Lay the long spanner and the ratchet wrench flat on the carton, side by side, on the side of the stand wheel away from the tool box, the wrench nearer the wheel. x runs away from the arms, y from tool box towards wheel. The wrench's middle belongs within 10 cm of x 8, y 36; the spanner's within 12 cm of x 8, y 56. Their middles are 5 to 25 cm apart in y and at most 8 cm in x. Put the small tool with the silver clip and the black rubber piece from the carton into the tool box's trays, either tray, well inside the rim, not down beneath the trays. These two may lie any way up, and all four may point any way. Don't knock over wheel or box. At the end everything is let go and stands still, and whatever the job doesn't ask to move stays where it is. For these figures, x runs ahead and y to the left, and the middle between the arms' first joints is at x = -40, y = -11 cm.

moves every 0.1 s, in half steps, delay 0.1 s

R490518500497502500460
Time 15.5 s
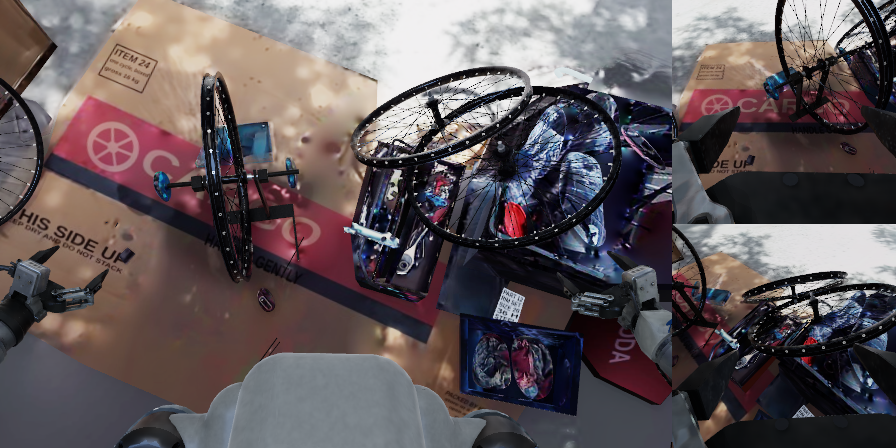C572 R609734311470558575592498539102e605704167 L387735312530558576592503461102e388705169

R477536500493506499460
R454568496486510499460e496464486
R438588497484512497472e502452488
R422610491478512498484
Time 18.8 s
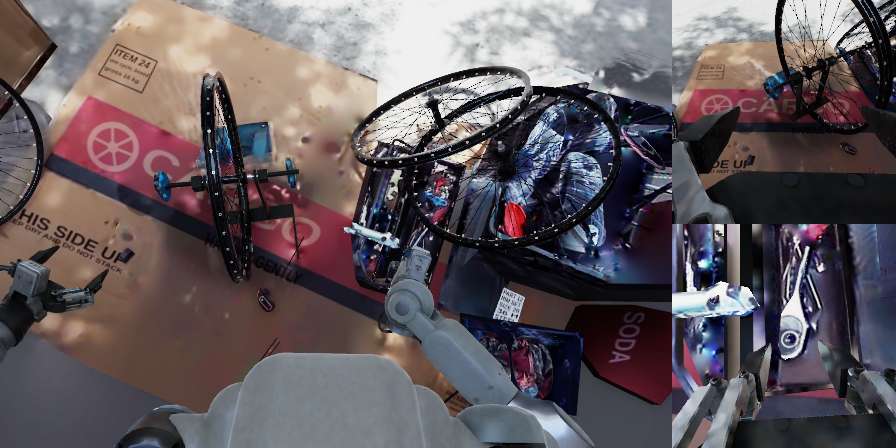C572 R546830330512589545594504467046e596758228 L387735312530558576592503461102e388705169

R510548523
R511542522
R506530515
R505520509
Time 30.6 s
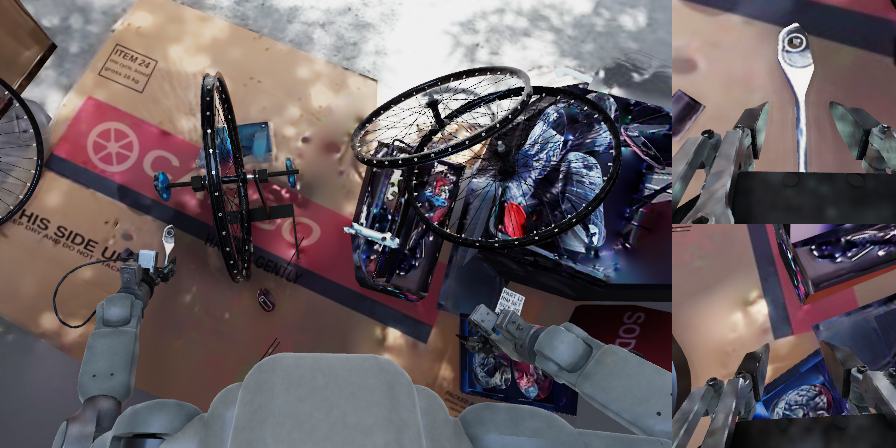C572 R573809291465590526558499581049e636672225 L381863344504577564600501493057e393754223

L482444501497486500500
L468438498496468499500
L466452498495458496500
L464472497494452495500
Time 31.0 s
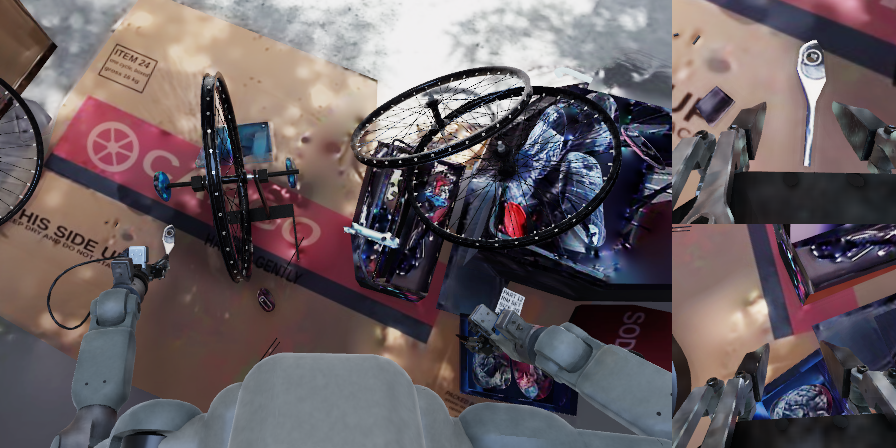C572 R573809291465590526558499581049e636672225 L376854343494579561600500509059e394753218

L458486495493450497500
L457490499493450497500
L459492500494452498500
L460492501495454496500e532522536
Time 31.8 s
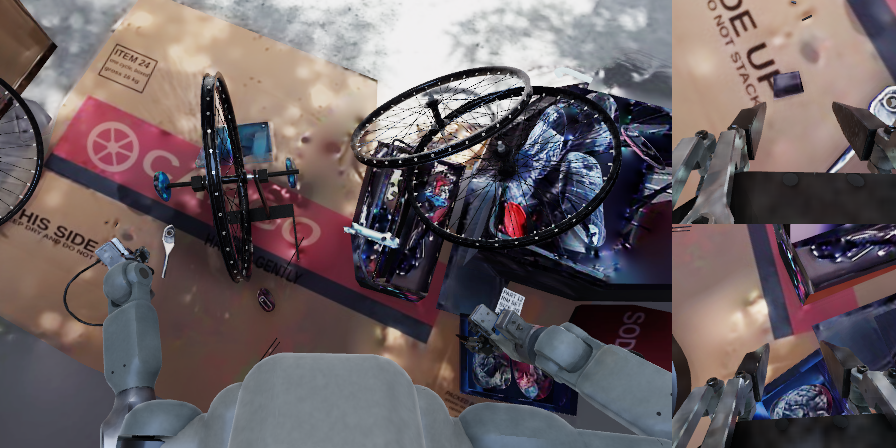C572 R573809291465590526558499581049e636672225 L361851340465586538574501567059e411764226

L485502496496484499500e480492515
L488500498497492500500
L496500499
L497502497
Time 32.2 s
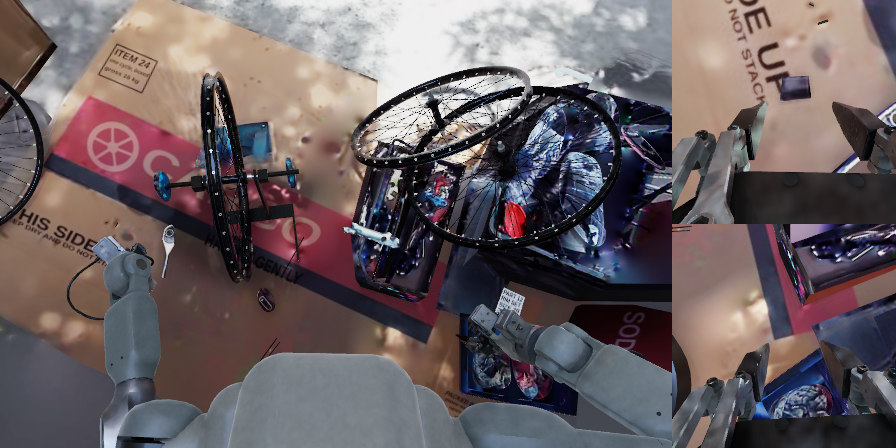C572 R573809291465590526558499581049e636672225 L358851339462587533567501574059e410764230

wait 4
L491518505500496500500
L482538513500492500500
L479552517498492499500
L479558517497492500500e483490553
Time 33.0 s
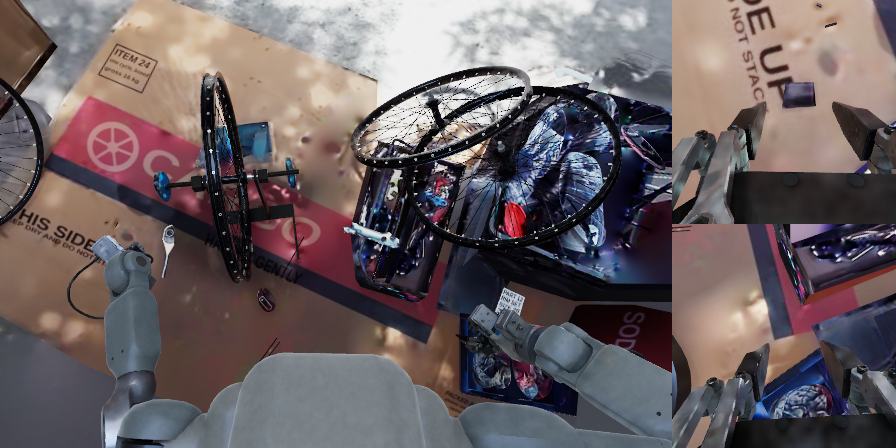C572 R573809291465590526558499581049e636672225 L355856341461586532564501577059e410764234

L481546511497494500500e480488541
L483532505497498500500
L493516502
L497506500
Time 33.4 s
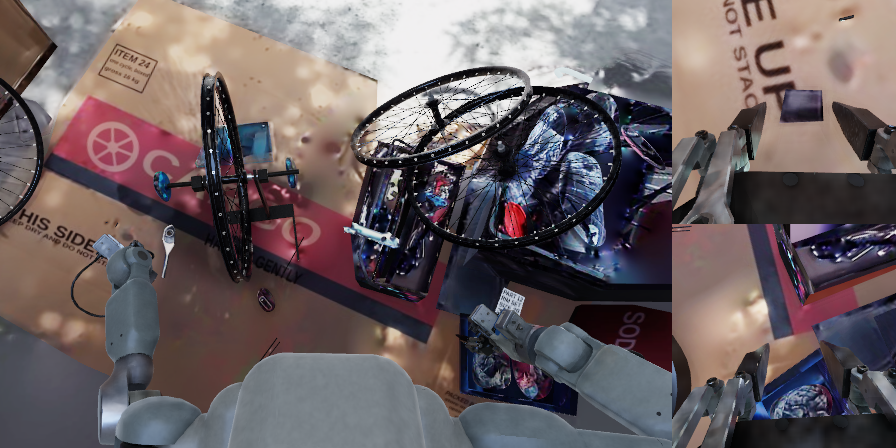C572 R573809291465590526558499581049e636672225 L352864344460587529561501579059e408762242

hold
hold
hold
hold
L498498499502500501460
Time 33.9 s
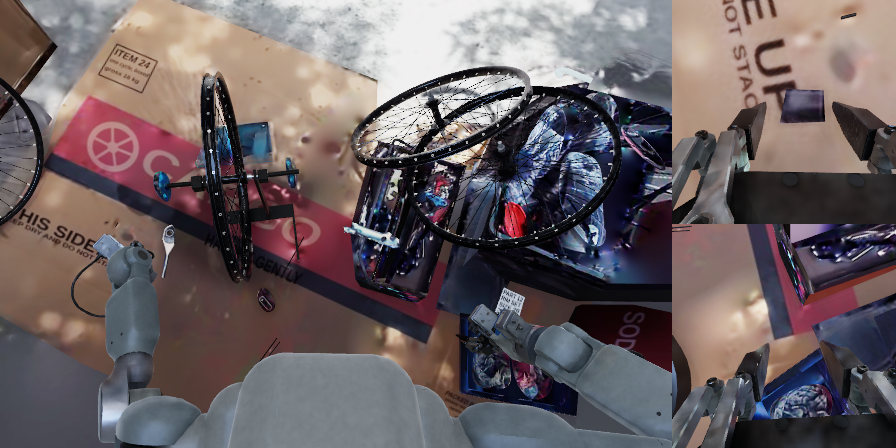C572 R573809291465590526558499581049e636672225 L352864344460587529561501579059e408762242

L498498499502500501460
L500500500500500500460
L500498500500500500465
L500498500500500500465
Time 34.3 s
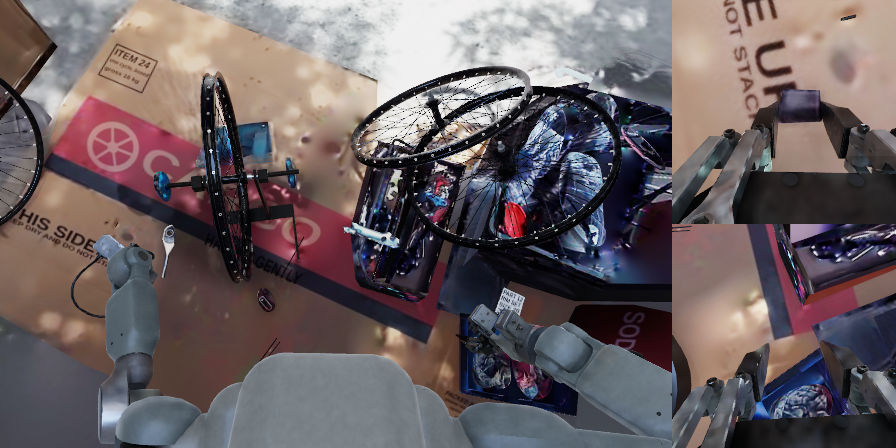C572 R573809291465590526558499581049e636672225 L352864344460587530561501579036e408762242

L500498500500500500465e486492499
L502480491e479492481
L503460484
L530440465502512501490
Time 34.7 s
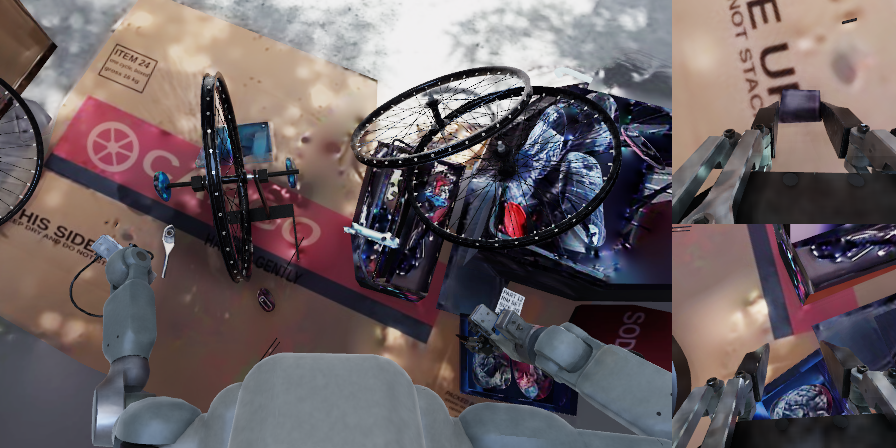C572 R573809291465590526558499581049e636672225 L352862342460587529561502579036e405761238

L547428448504524501490
L572442427504540501490e439450359
L588456416506552502490e422420358
L600470404503558503490
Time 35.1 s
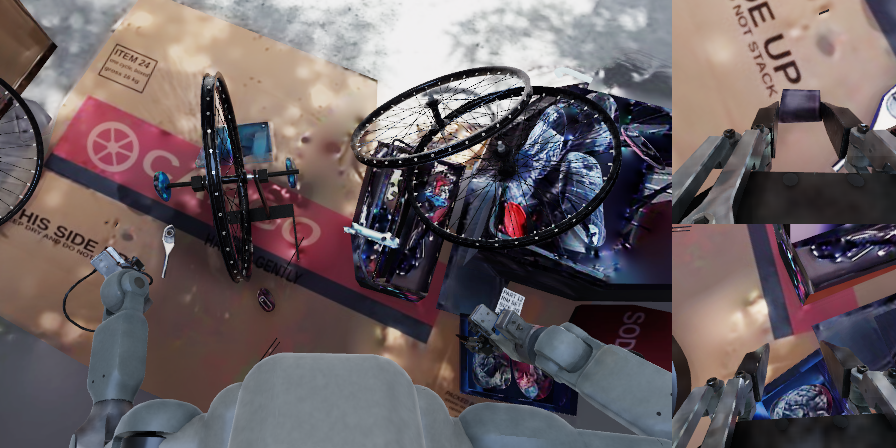C572 R573809291465590526558499581049e636672225 L361849331465585540576500565036e398755217

L607476399502556501490
L603474403504556501490
L605474405503556500490e441388432
L608476404500556500490
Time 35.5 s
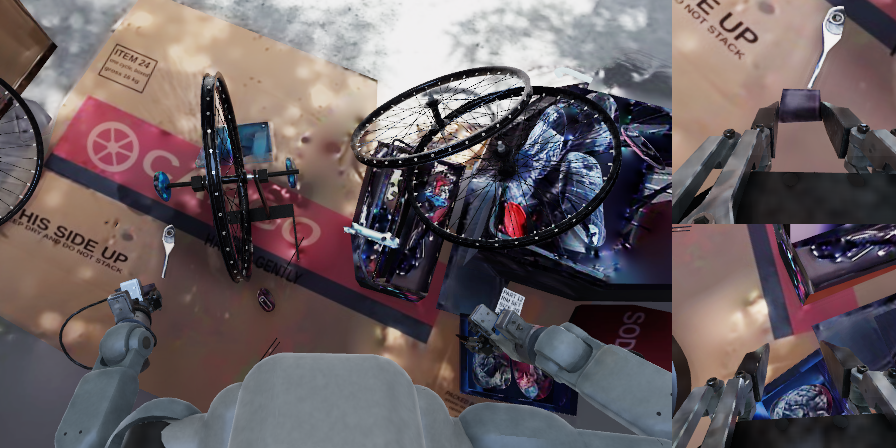C572 R573809291465590526558499581049e636672225 L381843314483582554596501529036e385735196

L613476414502558501490
L618478423502558501490
L619478432499556502490
L625476447499556502490
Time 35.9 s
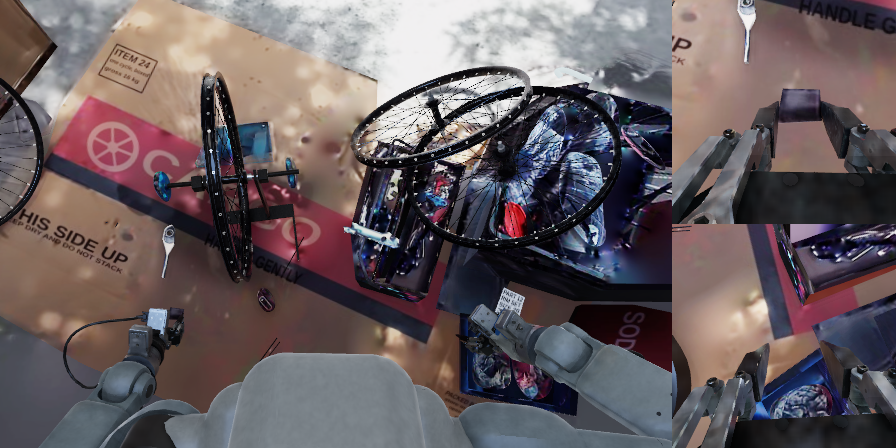C572 R573809291465590526558499581049e636672225 L402837299504581559599504487036e375717191

L630476456499556502490e473468527
L635476470499556502490e478488534
L637476479499554502490
L638472498499552502490
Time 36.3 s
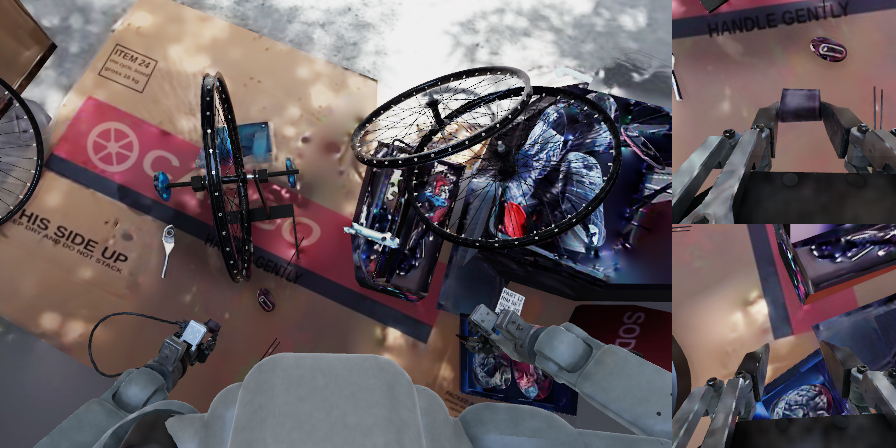C572 R573809291465590526558499581049e636672225 L427832292524582552585508448036e370711197

L640472505499552502490
L639470522502550504490
L637472528503546503490
L638470542504542501490
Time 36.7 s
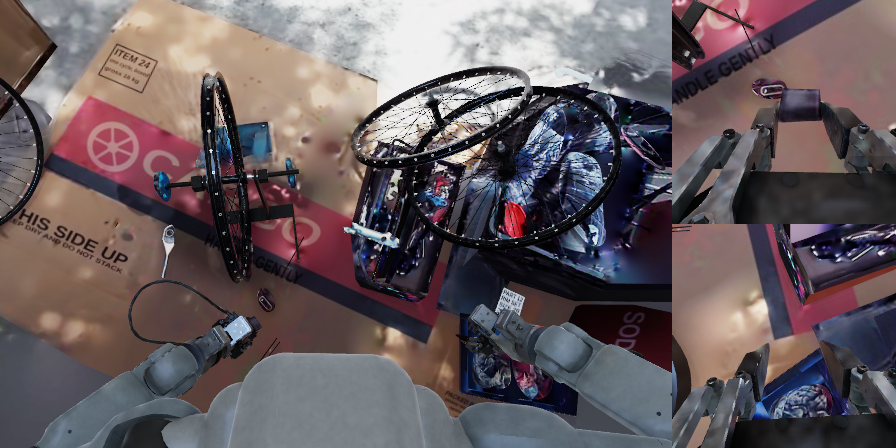C572 R573809291465590526558499581049e636672225 L453828294538584540559512420036e369720210

L630472548505540504490
L629470557506536502490
L626472560506536502490
L622478559505536504490
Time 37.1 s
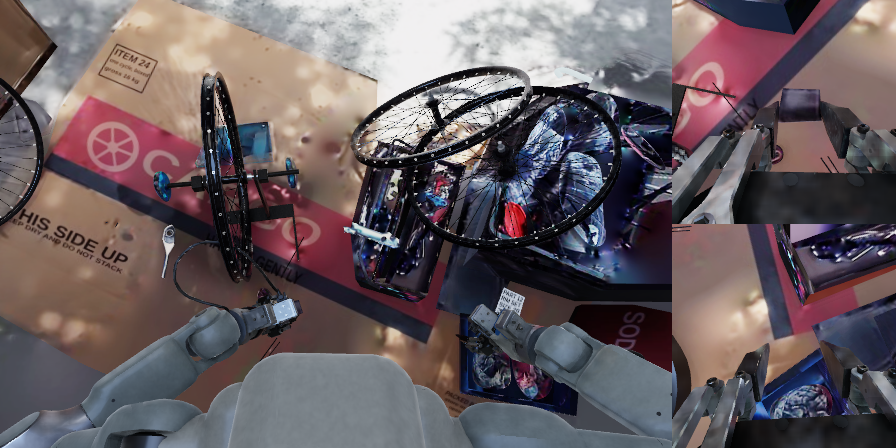C572 R573809291465590526558499581049e636672225 L479823304544584531533517407036e377738225

L620478561506534505490e585582599
L619484560506532505490e608584579
L624486556503530503490
L618492561503526503490
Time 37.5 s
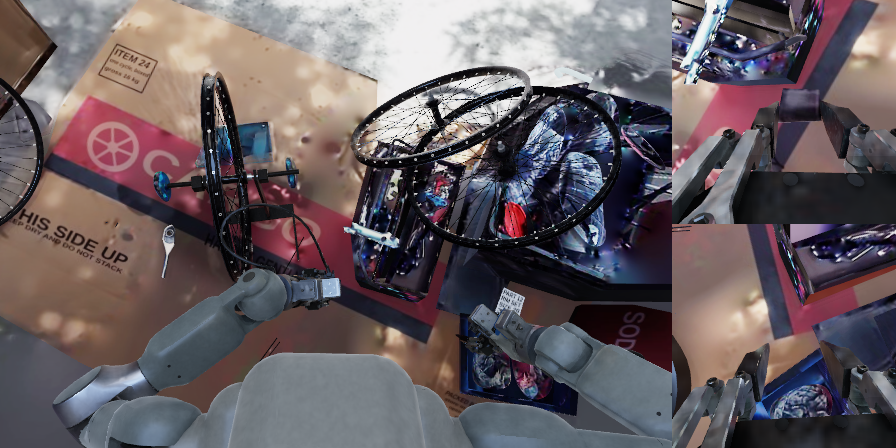C572 R573809291465590526558499581049e636672225 L503819316547585524509522403036e395754245

L616496563505524504490
L613506560505520504490e611524579
L613510560504518501490e616522563
L602520551501512498490
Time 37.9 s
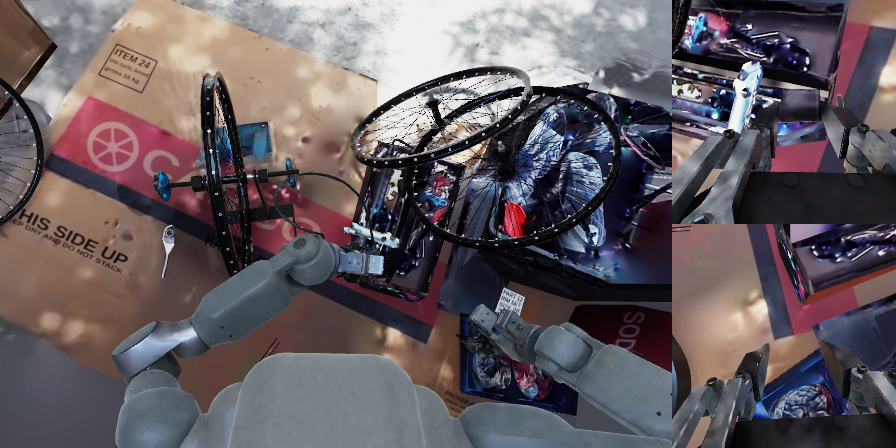C572 R573809291465590526558499581049e636672225 L527818330549585520493527404036e415759265

L588526553503510503490
L571538536500508503490
L561542526500504500490
L543558517
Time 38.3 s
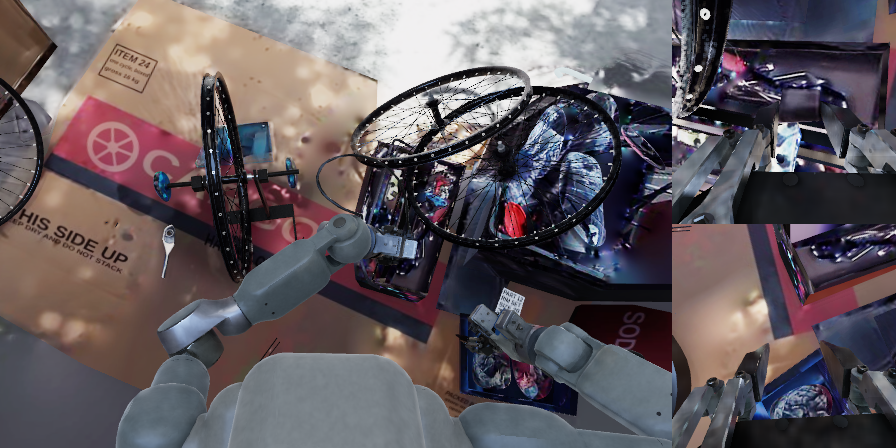C572 R573809291465590526558499581049e636672225 L545822340550584519487529405036e433760274

L540562511499502502490
L531564507
L527560504
L518548499
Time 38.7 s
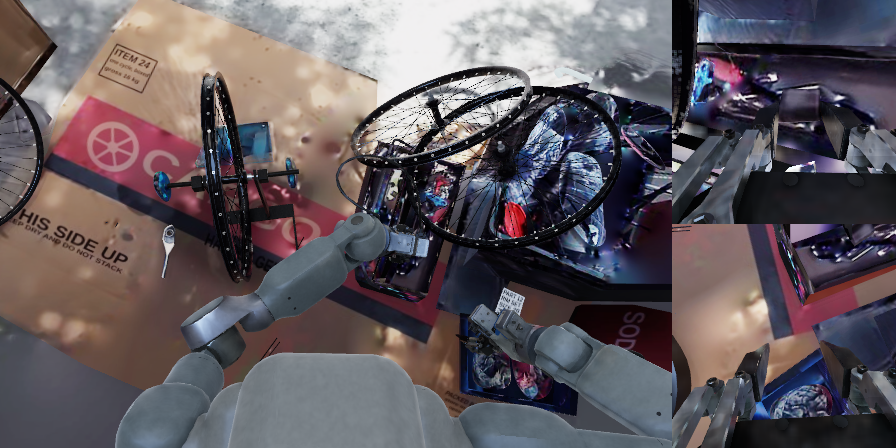C572 R573809291465590526558499581049e636672225 L553833343550584519486529405036e443760276

L512534497
L507518498e502492514
L504508495e494492513
L498506496
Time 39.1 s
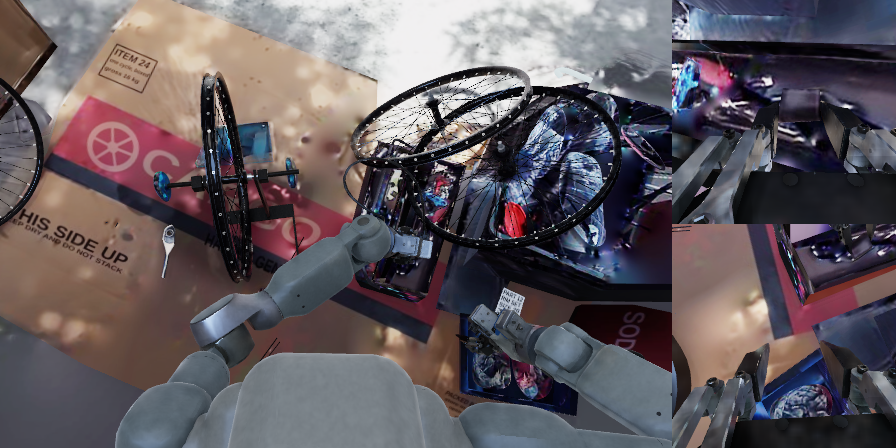C572 R573809291465590526558499581049e636672225 L555838343550585518486529405036e447759277

L497506497
L497506497
L497506497
L497504497
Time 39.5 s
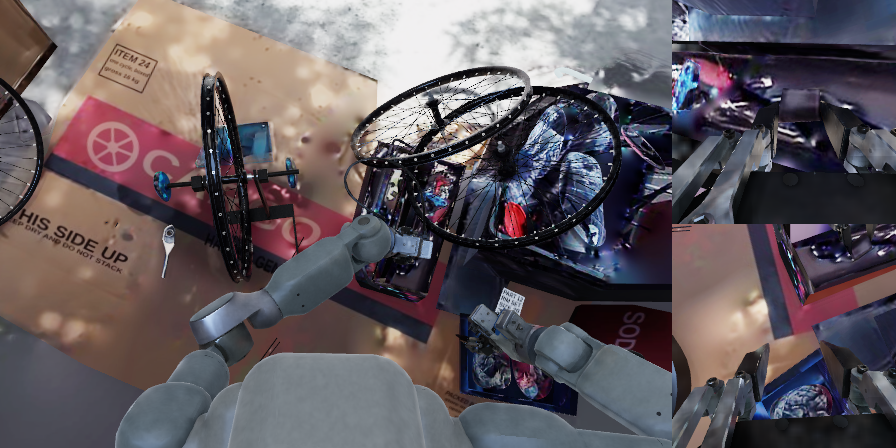C572 R573809291465590526558499581049e636672225 L555838343550585518486529405036e446759277

L497504497
R500500500500500500507 L497504497500500500514
R500498500500500500507 L497504497500500500514
R502498501500500500505 L497504497500500500512
L503500497500500500505
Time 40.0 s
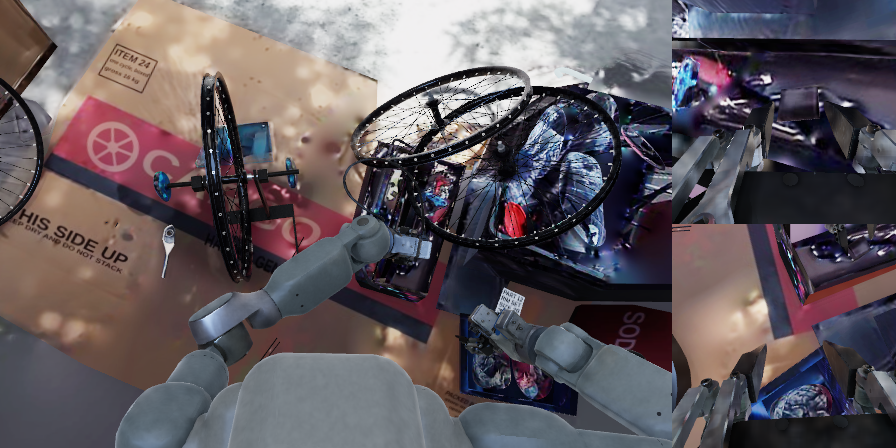C572 R573809290465590526558499581055e636671225 L555838344550585519486529405047e445759277

L491480492e475490516
R500500503 L480460489e458490517
L462424493
L455398482500502497500
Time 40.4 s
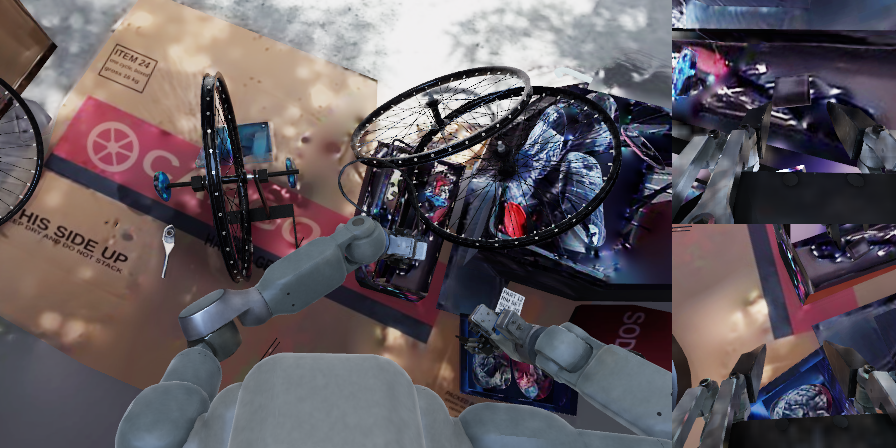C572 R573809291465590526558499582055e636671225 L550835341548586518486528405050e439758279

L431408465498500496500
L415424455495498496500
R479506501500502503500 L400454435491496498500
R459510503500504503500 L402464434493496497500e408504426
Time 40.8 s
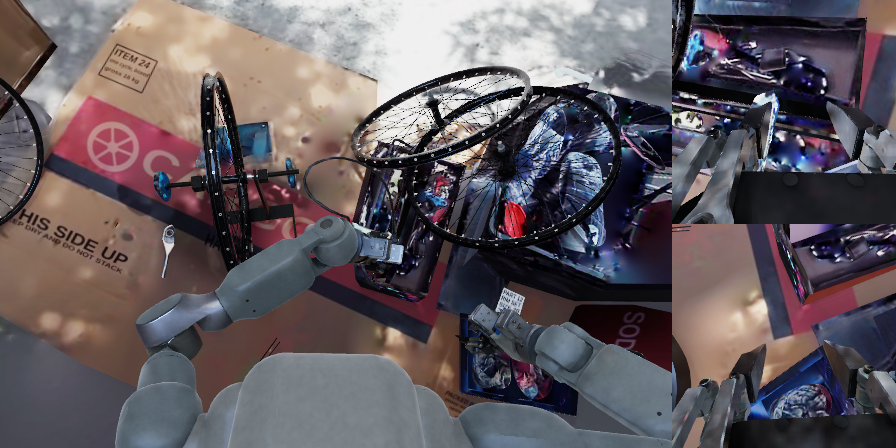C572 R573809291465590526558499581055e636673225 L532821333548587515488523403050e420756274

R422516504502506504500 L401476425492492494500e413508404
R397520504502508504500 L402476424493488492500
R373522501502510507500 L403480420493484492500
R367524503502510507500 L407480418496482492500
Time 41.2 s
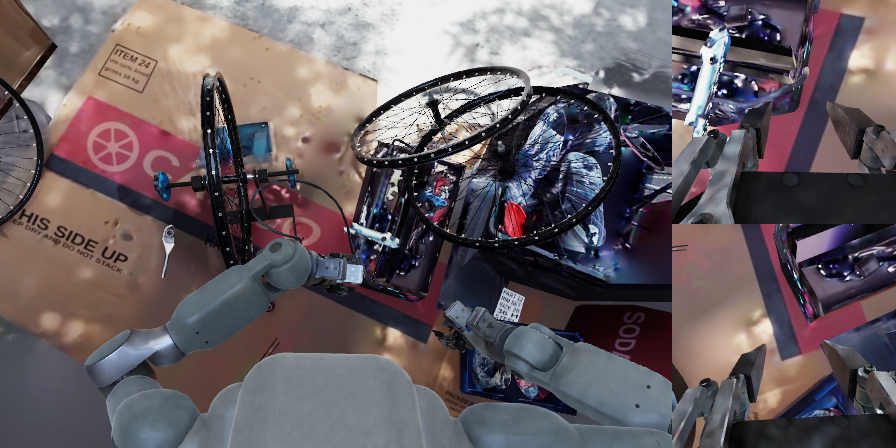C572 R558813294466589531564498577055e637685230 L510818318549586513495517402050e401755256

R364528501502510507500 L409484412496480492500e431474350
R365530505503510505500 L409484409498476490500e439460336
R369536503502510507500e451650522 L404484415497472488500
R374540507502512507500e436652513 L393486422496472489500
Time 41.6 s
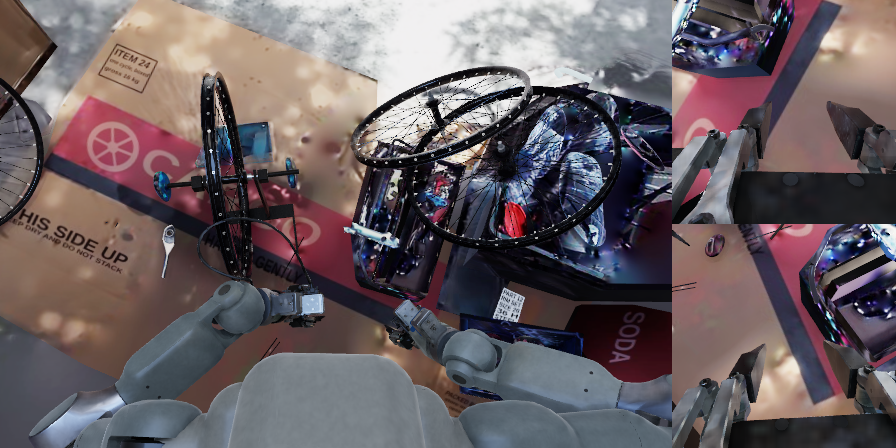C572 R531819297465587536570498572055e632711240 L490816300551584518512514402050e385746227

R382546513503514505500 L385488439496472492500
R380548512503512505500 L379490449498472493500e456382385
R384556510502512504500 L369490469498472493500e471384402
R386560508500512503500 L363492479496472492500
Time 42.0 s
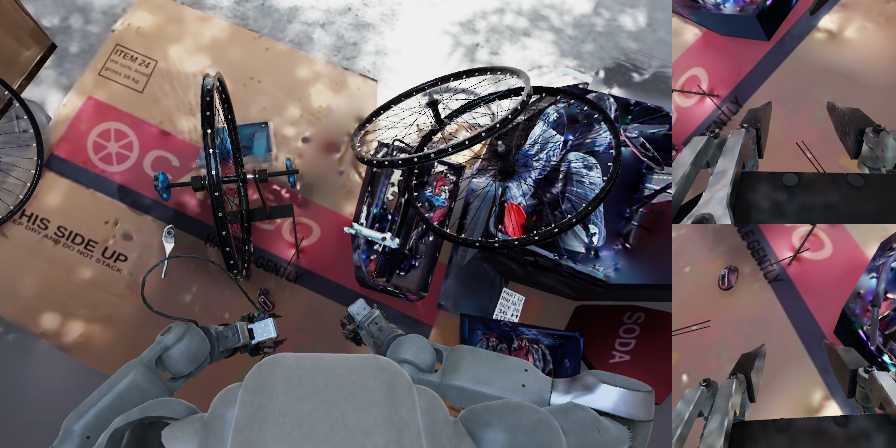C572 R506827301466584543576498565055e616739243 L467814288553580526533509406050e374725203

R389564511502512504500 L356496497498472496500
R390566512503512503500 L358498501498472496500
R396568511502512501500 L374494507498476496500
R396564511503512503500 L385498505498478496500
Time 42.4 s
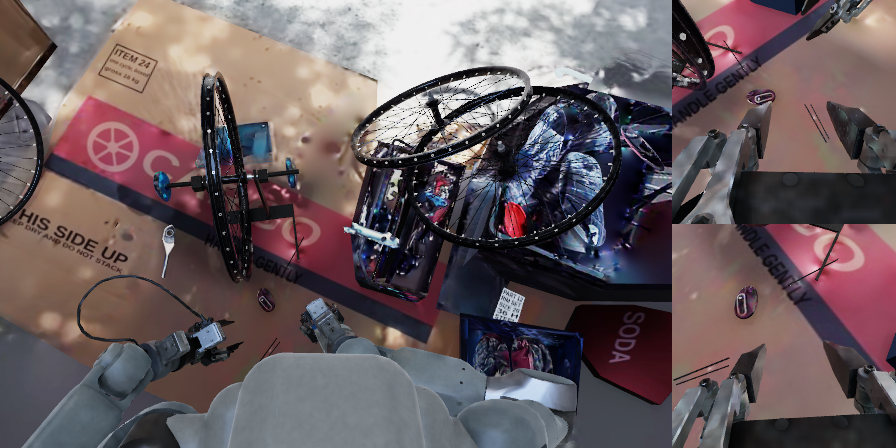C572 R482839305467582548582500557055e593758245 L441813286552578534550504413050e373708189

R413558510503510503500 L410496507500482497500
R423554503502508501500 L424498505500484497500
R441544504501506498500 L451494507500490497500
R450534501500506500500 L464496507500494500500
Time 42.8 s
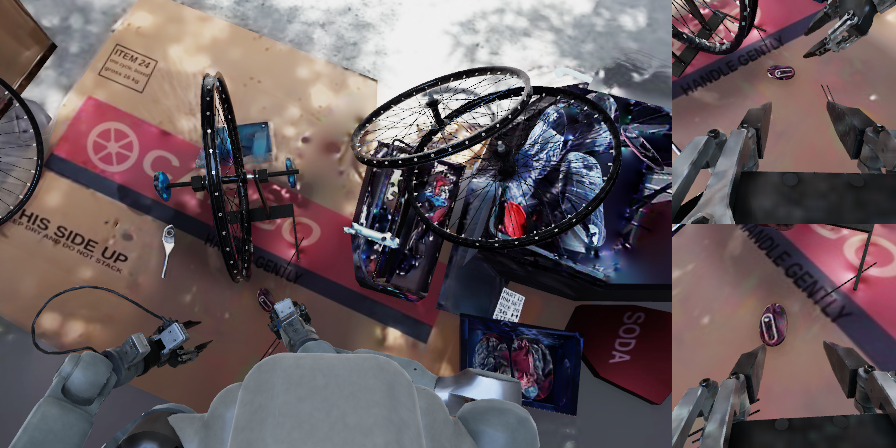C572 R464848308469580552586500551055e574767245 L424813286551577538560501420050e375705184

R470524502 L484494507
R483518499e476502511 L493496505
R493510499e490500510 L500496503
R496502499 L501496506
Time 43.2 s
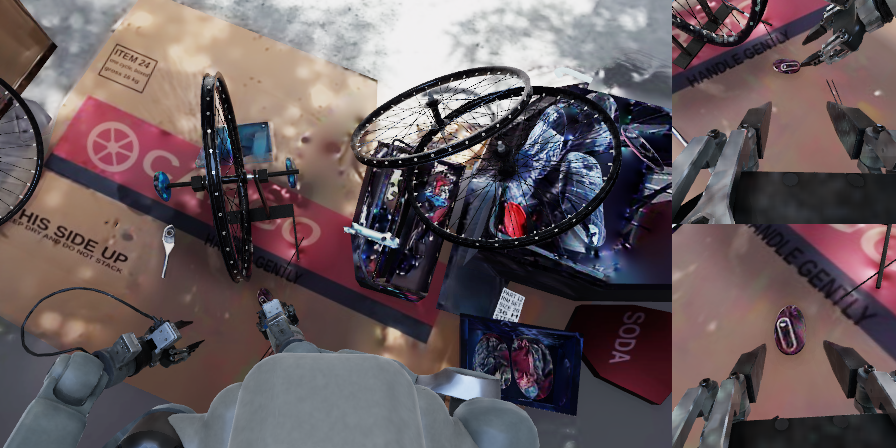C572 R458853308470580552587501549055e566768246 L421813286550577539561501421050e375704183

L501496506
L501496506
L501496506
L501496506
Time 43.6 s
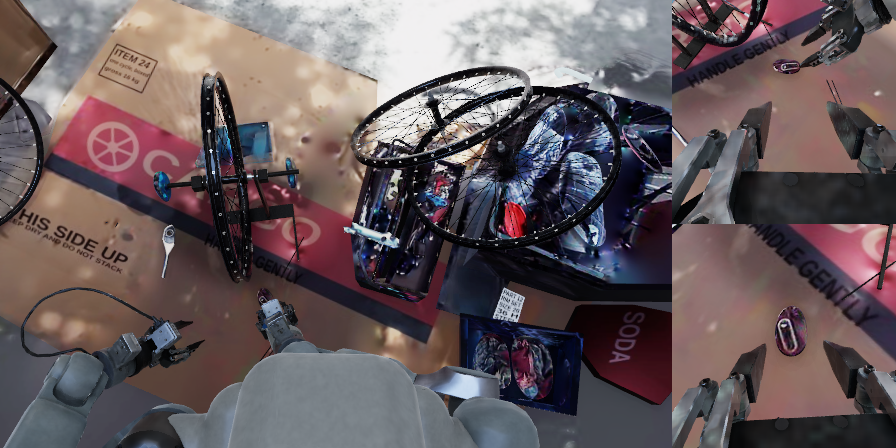C572 R458853308470580552587501549055e565768247 L421813287550577539561501421050e375704183

L500498503
hold
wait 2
R495512506500500500508
R490524515500502500508
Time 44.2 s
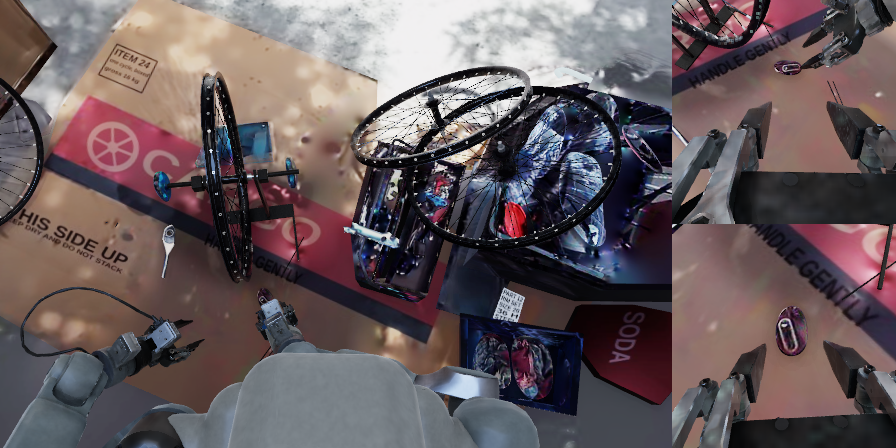C572 R457853308470580552587500549057e564768247 L421812287550577540561501421050e376704183

R488536524501502498506
R488544531
R491542531
R493538528
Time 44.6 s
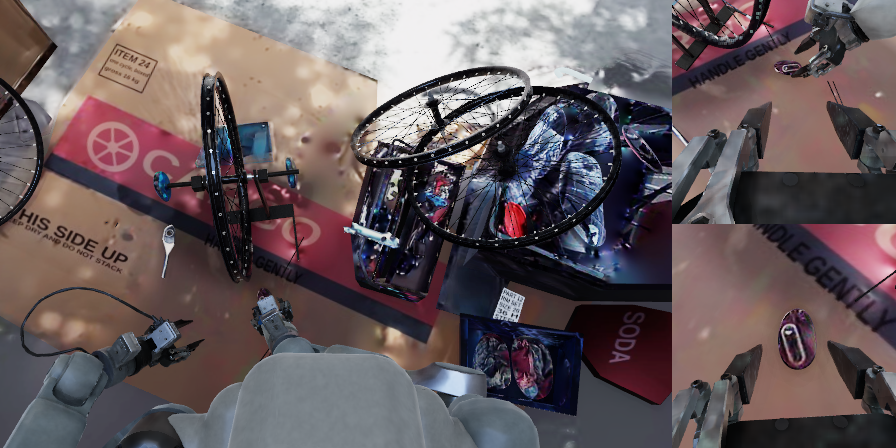C572 R454860312470579553587500549063e559769249 L421812287550577540561501421050e376704183

R495526519
R499518514
R500510510
R501502506
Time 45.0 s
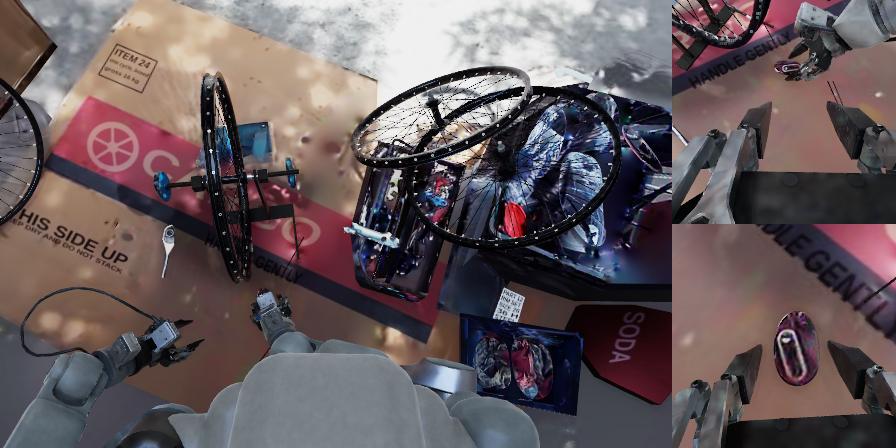C572 R453865315471580553587500549063e555769251 L421812287550577540561501421050e376704183

hold
hold
hold
hold
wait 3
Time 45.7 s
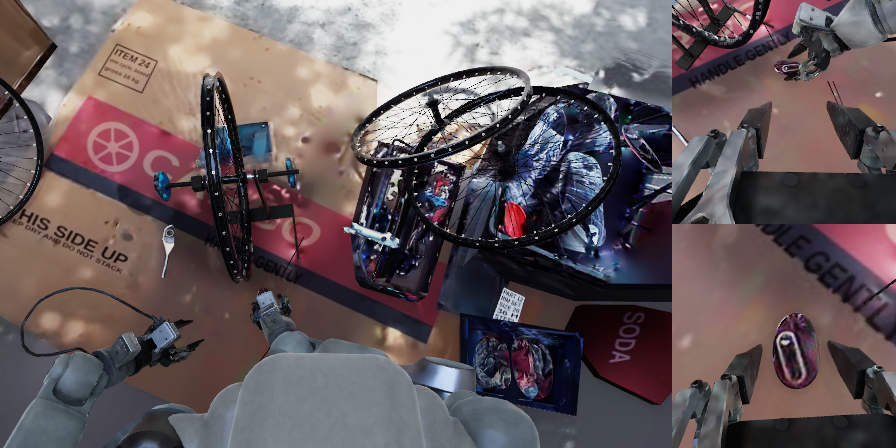C572 R453865316471579553587500549063e555769251 L421812287550577540561501421050e376704183

hold
R500500500500500500460
R500500500500500500460
R500500500500500500460
R500500500500500500460
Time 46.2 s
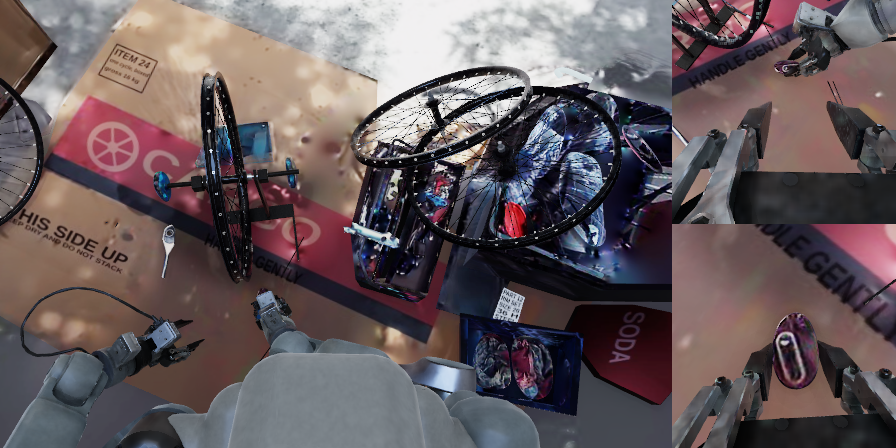C572 R453865316471579553587500549041e555769251 L421812287550577540561501421050e376704183

R500500500500500500460
R500498500500500500460
R504478498
R507458498e525496507
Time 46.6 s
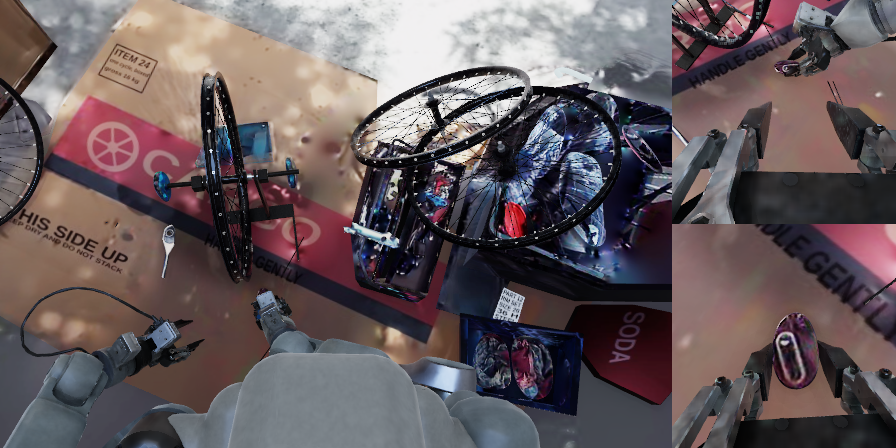C572 R453864316471580553587499549041e556769251 L421812287550577540561501421050e376704183

R522426498499502502490e549494503
R540404501498502499490
R565400511496506499490
R580404515492508501490
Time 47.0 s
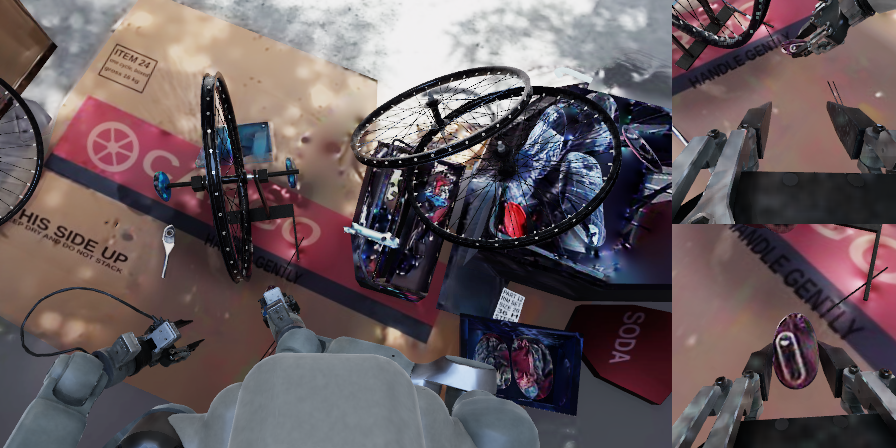C572 R462851315474581552588498548041e566767251 L421812287550577540561501421050e376704183

R596412521493508499490
R598414525493508499490
R601420522493510499490e582464510
R602420526494512498490e580460515
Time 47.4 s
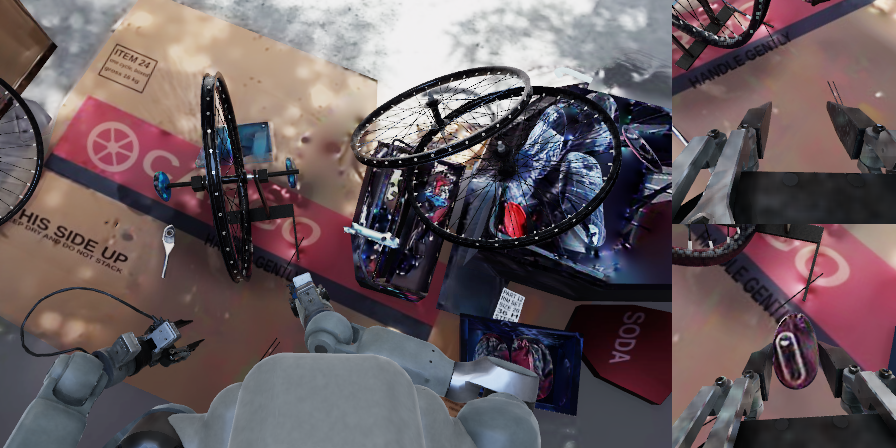C572 R482835318478585547591499542041e583762250 L421812287550577540561501421050e376704183

R608426528497518497490
R611434528500524500490
R617452520503530500490
R623464519506536499490e564460475
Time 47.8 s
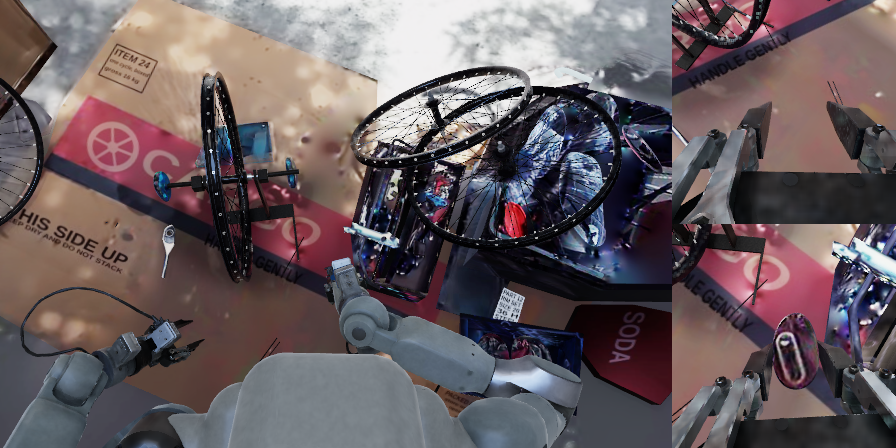C572 R506822323487587548596498529041e597755248 L421812287550577540561501421050e376704183

R625480513509546502490e554466464
R628488516513550500490
R617502507512548502490
R609510508512546502490
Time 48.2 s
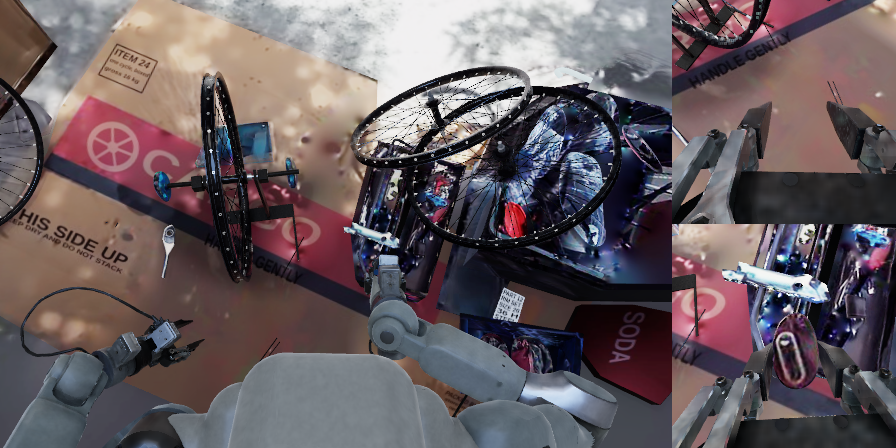C572 R532818326504583556600498496041e607749240 L421812287550577540561501421050e376704183

R588528509507536501490e493508448
R568544511504526498490e484516456
R544562509503518500490
R528568513500510500490
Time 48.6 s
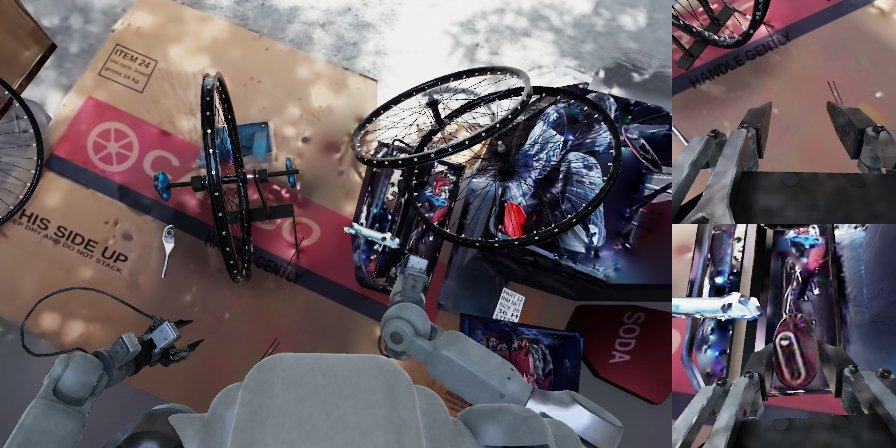C572 R548824329517579559596500473041e607750232 L421812287550577540561501421050e376704183

R518568509
R511564512e476518491
R505548509e479516491
R507536501
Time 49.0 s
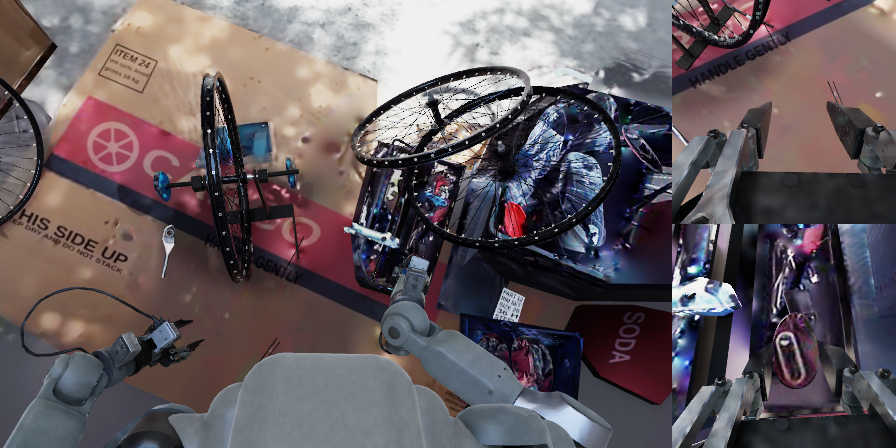C572 R550836331518579558596500471041e603753232 L421812287550577540561501421050e376704183

R506518502
R503506500
R502502501
R500500500
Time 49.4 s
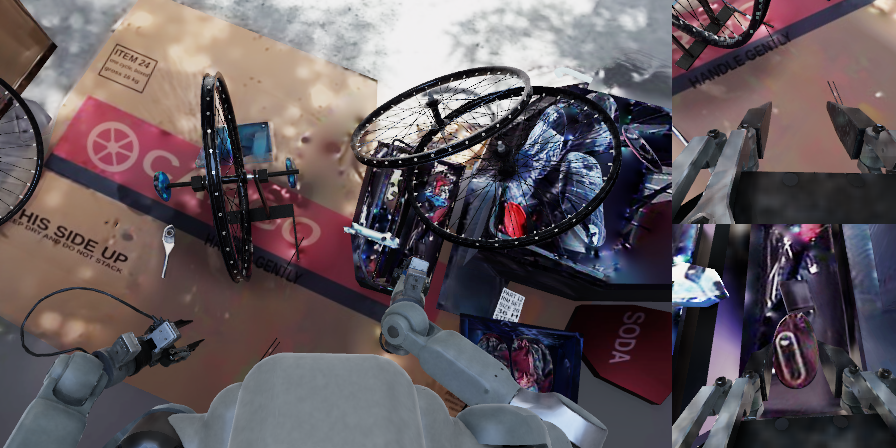C572 R551839331518580558595500470041e602754231 L421812287550577540561501421050e376704183

R500500500
R502500501500500500514
R502500501500500500512
R500500500500500500510
hold
R498480496
